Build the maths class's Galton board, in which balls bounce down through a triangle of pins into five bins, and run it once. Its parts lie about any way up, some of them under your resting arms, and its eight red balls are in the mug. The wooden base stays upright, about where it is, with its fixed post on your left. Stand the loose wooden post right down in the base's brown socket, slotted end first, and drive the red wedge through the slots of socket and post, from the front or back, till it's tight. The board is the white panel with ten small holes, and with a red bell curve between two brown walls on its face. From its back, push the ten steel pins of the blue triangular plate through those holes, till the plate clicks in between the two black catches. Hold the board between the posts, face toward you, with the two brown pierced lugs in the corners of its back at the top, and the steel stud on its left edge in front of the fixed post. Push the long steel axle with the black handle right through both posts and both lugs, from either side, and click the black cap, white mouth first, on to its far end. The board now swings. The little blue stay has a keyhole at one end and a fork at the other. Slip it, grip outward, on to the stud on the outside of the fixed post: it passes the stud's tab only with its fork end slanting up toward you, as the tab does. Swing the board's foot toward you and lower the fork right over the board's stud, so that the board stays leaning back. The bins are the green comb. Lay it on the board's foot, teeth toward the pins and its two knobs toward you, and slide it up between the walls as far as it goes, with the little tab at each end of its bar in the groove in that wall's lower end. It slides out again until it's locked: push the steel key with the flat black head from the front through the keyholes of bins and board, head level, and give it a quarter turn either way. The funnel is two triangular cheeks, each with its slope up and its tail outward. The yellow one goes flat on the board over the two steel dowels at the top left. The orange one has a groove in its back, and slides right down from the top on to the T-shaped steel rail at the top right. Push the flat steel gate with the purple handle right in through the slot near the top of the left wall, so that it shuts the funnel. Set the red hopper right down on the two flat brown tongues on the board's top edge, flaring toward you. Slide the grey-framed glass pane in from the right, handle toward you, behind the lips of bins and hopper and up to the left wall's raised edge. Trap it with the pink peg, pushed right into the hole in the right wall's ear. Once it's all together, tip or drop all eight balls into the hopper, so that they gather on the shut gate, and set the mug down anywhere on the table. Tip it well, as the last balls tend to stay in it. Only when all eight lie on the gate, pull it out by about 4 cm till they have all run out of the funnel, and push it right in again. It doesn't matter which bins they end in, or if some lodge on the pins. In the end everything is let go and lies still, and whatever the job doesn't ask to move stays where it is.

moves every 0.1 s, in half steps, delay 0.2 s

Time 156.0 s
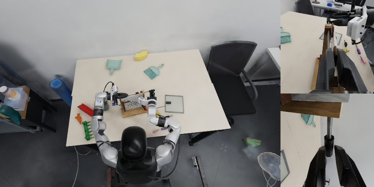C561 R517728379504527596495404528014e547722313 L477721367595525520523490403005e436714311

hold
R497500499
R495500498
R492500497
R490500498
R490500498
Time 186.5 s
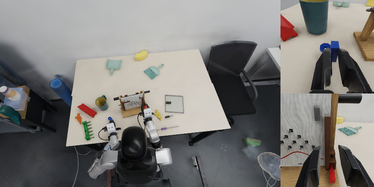C561 R502745361476507597597500524027e528758277 L444764338475526593597499526012e430748255

L498522486
L498524490
L498528492
L498528492
L498522490
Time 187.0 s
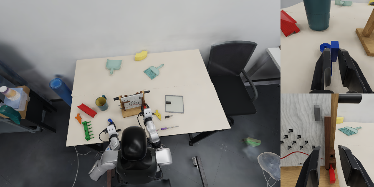C561 R502745361476507597597500524027e528758277 L444767336474525593596499527012e431749253

L498514492
L498510492
L498512492
L498512492
L498512492
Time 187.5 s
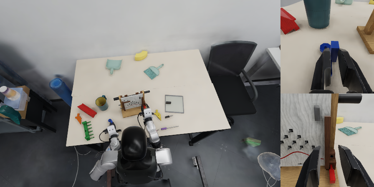C561 R502745361476507597597500524027e528758277 L444768336474525593596499527012e432749253

L500508491
L499504494
hold
hold
hold
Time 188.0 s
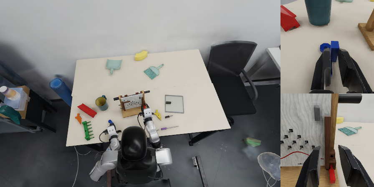C561 R502745361476507597597500524027e528758277 L443769335474527593596500527012e432749252

hold
L501500502500500500515
L501500502500500500515
L501500502500500500512
hold
L508490474501502502500
L516482446502504504500
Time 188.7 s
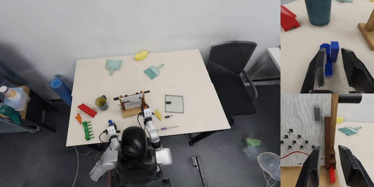C561 R502745361476507597597500524027e528758277 L443769335474527593596500527025e432748252

L516480450
L513470472510516506500
L509464482517528512500
L506462484519536517500
L504458489524536517500
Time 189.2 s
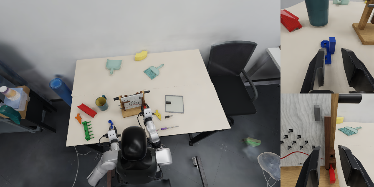C561 R502745361476507597597500524027e528758277 L446766327479523595598503521025e430744246

L502462490522536518500
L501464488521536517500
L499466489520536519500
L499466489520536519500
L498466490520536519500
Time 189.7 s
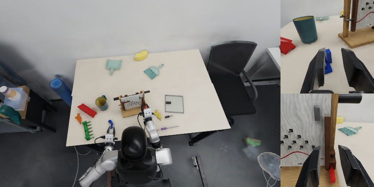C561 R502745361476507597597500524027e528758277 L447757324508505600598516491025e423734244

L497468488518536520500
L496472491517534523500
L496474491517534523500
L495478494516532525500
L493480494515532526500
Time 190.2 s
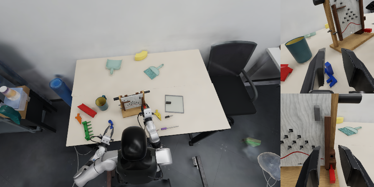C561 R502745361476507597597500524027e528758277 L448750322536495593588533467025e418727247

L492484497514532529500
L491486500514530529500
L490488502515528531500
L490490502513528532500
L490492502513528532500
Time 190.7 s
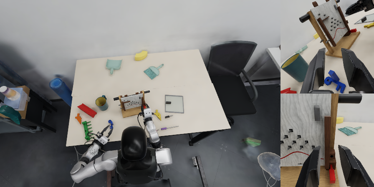C561 R502745361476507597597500524027e528758277 L449746321559495581571552452025e415724252

L488492503513528532500
L488492503513526532500
L488494503512524534500
L487496506512524534500
L488494508513524536500
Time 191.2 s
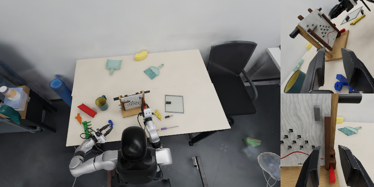C561 R502745361476507597597500524027e528758277 L449745320578506562540572443025e413721259

L486496507511522537505
L486500504510520540505
L486498509512518539500
L487498510513516541500
L488500512513514541500
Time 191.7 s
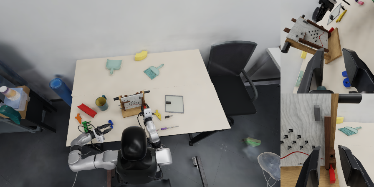C561 R502745361476507597597500524027e528758277 L449745320585525546507582444029e412717265

L486500513513514542500
L489498514513514542500
L490498516513514542500
L490498516513512542500
L489500519513512542500
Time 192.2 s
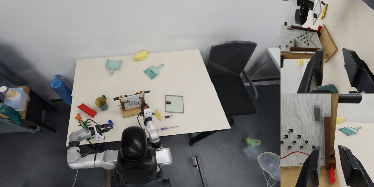C561 R502745361476507597597500524027e528758277 L449747320580548535472583451029e411712267

L490500520515510541500
L490502520515508541500
L491504522516506543500
L490504525517506545500
L491506527517504545500
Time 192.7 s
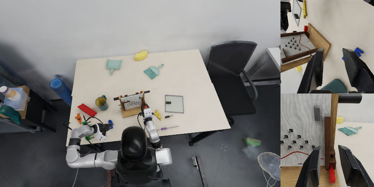C561 R502745361476507597597500524027e528758277 L448751320565570531442571460029e412708268

L491510527514502544500
L490512529514500544500
L490514529514498544500
L490518529516496543500
L490520529516496543500
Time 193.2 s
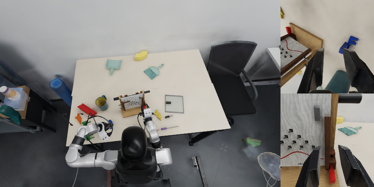C561 R502745361476507597597500524027e528758277 L447755323543584533421553469029e412705269

L488522530516496543500
L488522530516494543500
L489520528516492539500
L492512530517494532500e529476546
L497502535518496525500e517498536
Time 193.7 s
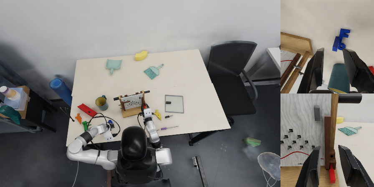C561 R502745361476507597597500524027e528758277 L445763325509592538406520473029e417693278

L497490537518496514500
L498488538518498514500
L495496531515498517500
L494500529513498523500
L497492537517498523500
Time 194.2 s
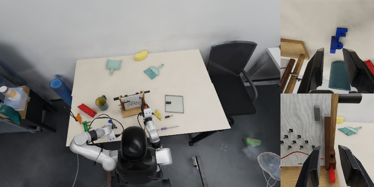C561 R502745361476507597597500524027e528758277 L445767326495591542404507473029e421693285

L501482539518500514500
L502474541520500506500
L499476536516498501500
L495486522509496500500
L494490516506496499500
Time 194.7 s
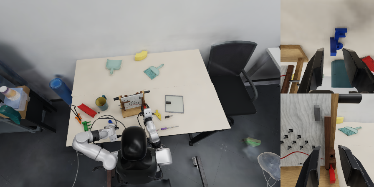C561 R502745361476507597597500524027e528758277 L445767328487587547403499475029e420697288

L494492516504496500500
L495492513
L497494508
hold
hold
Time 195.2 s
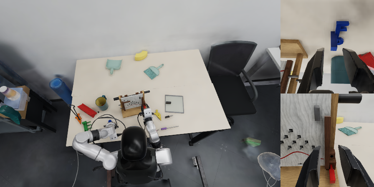C561 R502745361476507597597500524027e528758277 L445766330487586549403500474029e420698288

hold
L497514508
L493526514
L494522520
L499506531509502500500
L501502530509502500500
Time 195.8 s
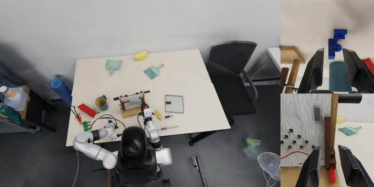C561 R502745361476507597597500524027e528758277 L444771330486588545404499472029e419702288

L499500525510502498500
L501488526511504499500
L501490515507502501500
L500498504
hold
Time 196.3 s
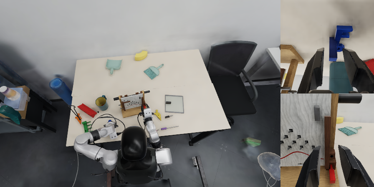C561 R502745361476507597597500524027e528758277 L443772333487587548404501472029e418707287

hold
hold
hold
hold
hold
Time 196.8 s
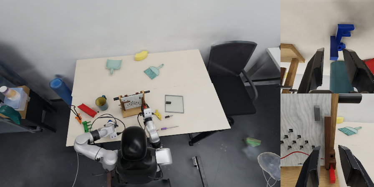C561 R502745361476507597597500524027e528758277 L443772334487586549404501473029e418707287

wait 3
L500498504505500502495
L496496506511500504495
L499494507510500502500
L501494506
hold
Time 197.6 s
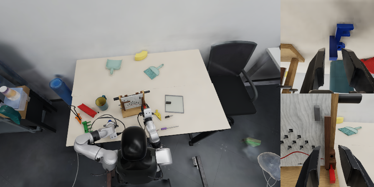C561 R502745361476507597597500524027e528758277 L443772334486584552404501473026e418708287

hold
hold
hold
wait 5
L500500500500500500474
L500500500500500500474
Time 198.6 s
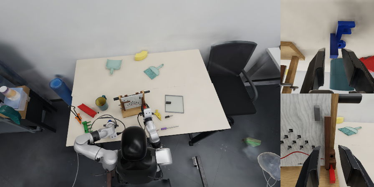C561 R502745361476507597597500524027e528758277 L443772334486584553404501473026e418708287

L500500500500500500488
L500500500500500500489
L500500500500500500489
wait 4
L498476496
L497450493
L499436489
L507436486
